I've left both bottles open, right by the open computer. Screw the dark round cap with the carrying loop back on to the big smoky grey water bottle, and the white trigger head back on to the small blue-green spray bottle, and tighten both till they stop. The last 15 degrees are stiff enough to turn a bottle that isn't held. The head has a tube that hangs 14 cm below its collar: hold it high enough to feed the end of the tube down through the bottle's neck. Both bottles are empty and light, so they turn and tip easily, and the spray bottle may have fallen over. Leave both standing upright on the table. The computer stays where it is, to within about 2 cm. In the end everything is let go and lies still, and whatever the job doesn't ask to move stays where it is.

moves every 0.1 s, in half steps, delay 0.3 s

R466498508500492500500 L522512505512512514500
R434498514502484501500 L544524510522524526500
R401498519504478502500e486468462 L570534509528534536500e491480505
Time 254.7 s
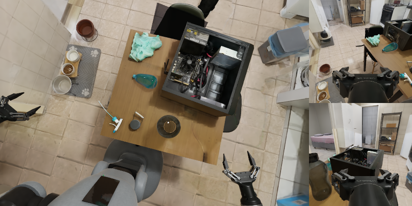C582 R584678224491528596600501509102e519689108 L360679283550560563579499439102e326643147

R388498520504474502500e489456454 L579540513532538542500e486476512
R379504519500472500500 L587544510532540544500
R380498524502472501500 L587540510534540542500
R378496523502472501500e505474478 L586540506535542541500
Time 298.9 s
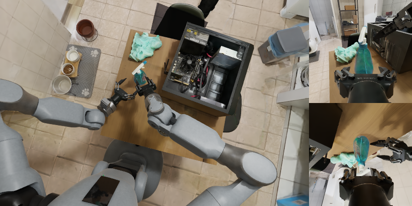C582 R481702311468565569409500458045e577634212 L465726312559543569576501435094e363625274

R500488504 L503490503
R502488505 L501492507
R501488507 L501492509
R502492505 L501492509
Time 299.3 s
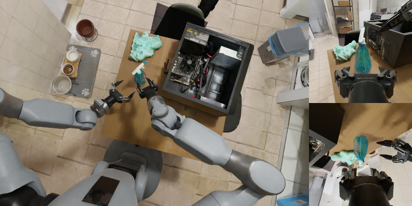C582 R481698309466565568410499456045e580633208 L462725309560546565573501432094e356621271

R501496503 L500494506
R501498503 L498496504
hold
hold
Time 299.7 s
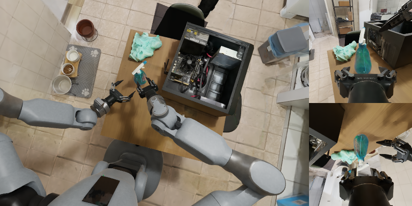C582 R481697310466564569410499456045e580633208 L462724310560545566574501432094e356621271

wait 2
R497458501
R495416502
R491402505
R492420503
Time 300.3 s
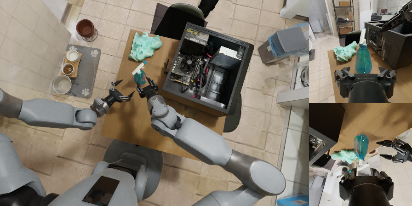C582 R481695309466565568410499457045e580631208 L462724310560545566574501433094e355621271

R496458500
R497486501
R497504497
R497504497
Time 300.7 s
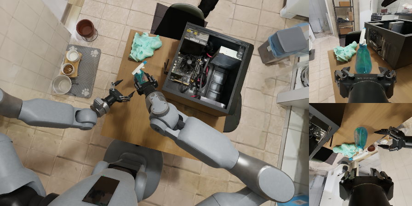C582 R480679311466563570410500457045e580626209 L462724310560545566574501433094e355621271

R497506497
R500506496
R499504497
R499504497
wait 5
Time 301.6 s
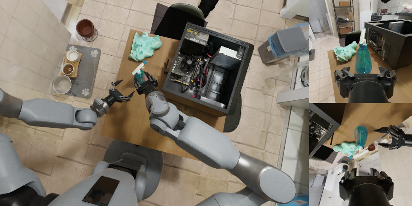C582 R480679310466564569410500456045e580626209 L462724310560545566574500433094e355621271

hold
hold
hold
hold
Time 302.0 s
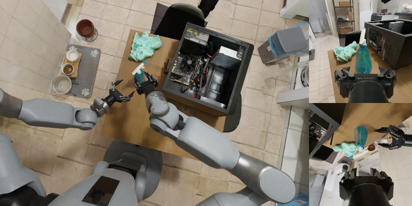C582 R480679310466564569410500456045e580626209 L462724310560545566574500433094e355621271

hold
hold
hold
hold
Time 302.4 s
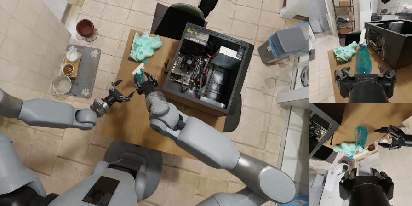C582 R480679310466564569410500456045e580626209 L462724310560545566574500433094e355621271

hold
hold
hold
hold
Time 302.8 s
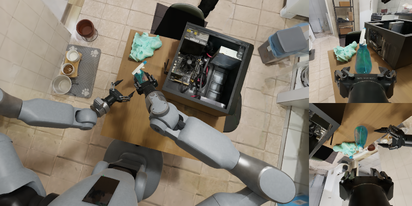C582 R480679310466564569410500456045e580626209 L462724310560545566574500433094e355621271

done
